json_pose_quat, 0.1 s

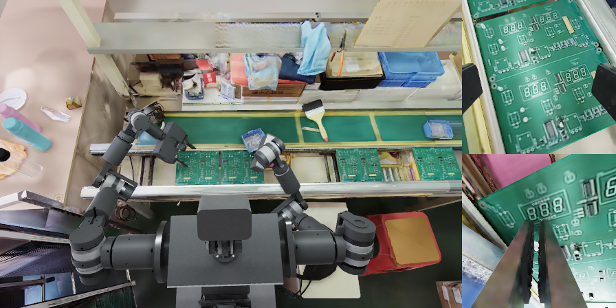R 419 -151 135, 22 16 -96, -90 40 -14, 3. L 414 160 175, -24 -58 -78, -94 35 3, 86. Camera -28 -3 1302, 37 -3 -93, -2 -100 2
{"right": {"position": [0.419, -0.151, 0.135], "rotation": [0.135, -0.546, 0.827, 0.007], "gripper": 0.003}, "left": {"position": [0.414, 0.160, 0.175], "rotation": [0.280, 0.542, -0.772, 0.177], "gripper": 0.086}}

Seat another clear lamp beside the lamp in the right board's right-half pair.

{"right": {"position": [0.426, -0.153, 0.137], "rotation": [0.086, -0.444, 0.892, 0.024], "gripper": 0.000}}
